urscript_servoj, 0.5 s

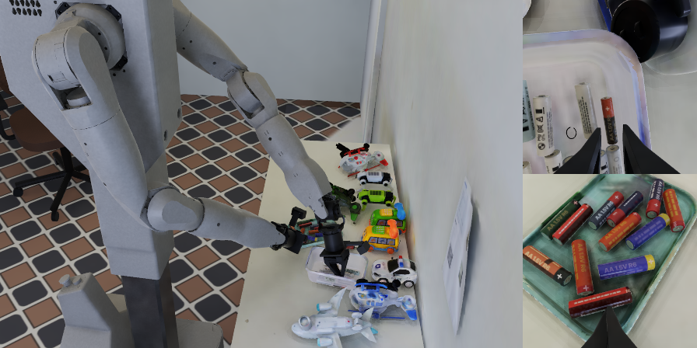R joints -17 0 55 43 -4 -3 16, 467 201 21, 34 68 -65, 89 -45 0, 0. L joints 42 18 -85 -45 88 28 -8, 611 39 45, 27 -31 -91, -26 -93 24, 17. Torso joints -38. Base. Camera 592 -1277 1303, -14 81 -56, 99 17 0
servoj([-0.2919, -0.0046, 0.9637, 0.7511, -0.0708, -0.0480, 0.2706]) # right
rq_move(255) # right
servoj([0.7368, 0.3109, -1.4885, -0.7937, 1.5318, 0.4822, -0.1313]) # left
rq_move(208) # left
set_torso([-0.038])
set_base([0.000, 0.000, 0.0000])

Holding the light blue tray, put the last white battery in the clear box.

servoj([-0.2860, -0.0126, 0.9674, 0.7566, -0.0681, -0.0688, 0.2711]) # right
servoj([0.7367, 0.2872, -1.4949, -0.7423, 1.5221, 0.4750, -0.1007]) # left
rq_move(209) # left
set_base([0.000, 0.000, -0.0005])
